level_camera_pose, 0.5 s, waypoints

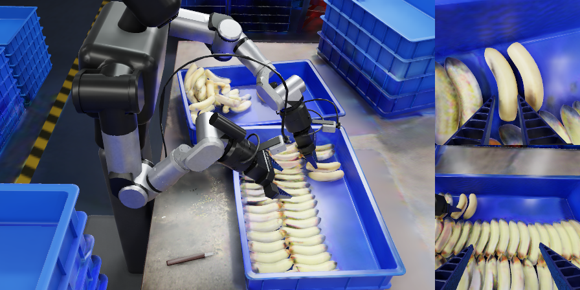R 208 846 784, 80 59 9, 11 0 -99, 103. L 358 973 989, 51 82 -26, -23 -16 -96, 36. Camera 1001, 1 67 74, 100 -2 0
R552712446580559509511500401103 L589743497551582474477484404036

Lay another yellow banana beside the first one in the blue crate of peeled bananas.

L588736498551582474477484404036
